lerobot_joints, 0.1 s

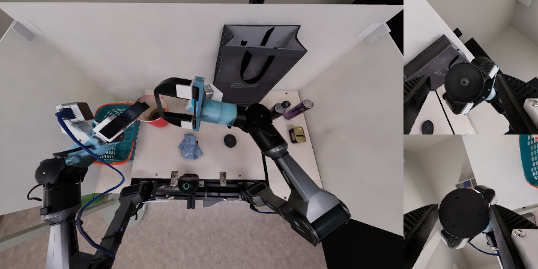R joints 27 85 -79 93 52 17, 274 80 419, 16 99 2, -33 8 -94, 74. L joints 14 51 -52 -94 62 35, 258 130 429, 66 -75 11, -52 -34 79, 93. Camera 110 -25 690, 28 0 -96, 1 -100 0
{"right_j1.pos": 27.1, "right_j2.pos": 85.1, "right_j3.pos": -78.5, "right_j4.pos": 92.7, "right_j5.pos": 52.3, "right_j6.pos": 16.9, "right_grip.pos": 78, "left_j1.pos": 13.5, "left_j2.pos": 50.8, "left_j3.pos": -52.1, "left_j4.pos": -94.2, "left_j5.pos": 61.7, "left_j6.pos": 34.5, "left_grip.pos": 98}

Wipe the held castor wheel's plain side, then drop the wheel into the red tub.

{"right_j1.pos": 27.0, "right_j2.pos": 85.3, "right_j3.pos": -78.7, "right_j4.pos": 92.8, "right_j5.pos": 53.0, "right_j6.pos": 16.4, "right_grip.pos": 58, "left_j1.pos": 5.8, "left_j2.pos": 50.5, "left_j3.pos": -50.5, "left_j4.pos": -95.6, "left_j5.pos": 53.7, "left_j6.pos": 37.3, "left_grip.pos": 100}
